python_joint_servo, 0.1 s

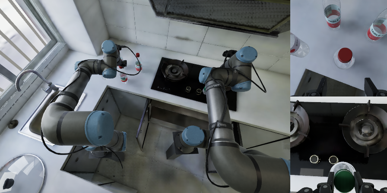R joints -100 -63 -119 -67 88 6, 357 -514 331, 36 -11 -93, -30 -95 0, 33. L joints -92 -85 -113 -51 92 -2, 519 156 272, 38 0 -93, -1 -100 0, 60. Camera -192 -27 1075, 49 0 -87, -4 -100 -2
right.servo_j([-1.750, -1.100, -2.081, -1.172, 1.544, 0.112])
right.gripper.move(0.033)
left.servo_j([-1.611, -1.483, -1.972, -0.898, 1.602, -0.035])
left.gripper.move(0.060)

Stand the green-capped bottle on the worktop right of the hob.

right.servo_j([-1.978, -1.180, -2.040, -1.132, 1.576, 0.029])
right.gripper.move(0.000)
